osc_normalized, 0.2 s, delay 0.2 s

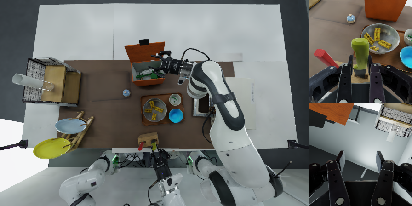R 713 2 363, 32 93 -17, -92 25 -31, 56. L 219 -17 257, 71 33 -62, 38 -92 -6, 30. Camera 435 -17 874, 9 0 -100, 0 -100 0

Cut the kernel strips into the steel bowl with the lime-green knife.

[0.000, 0.000, 0.000, 0.000, 0.000, 0.000, -0.27, 0.000, -0.002, -0.033, 0.006, -0.001, -0.002, 0.99]
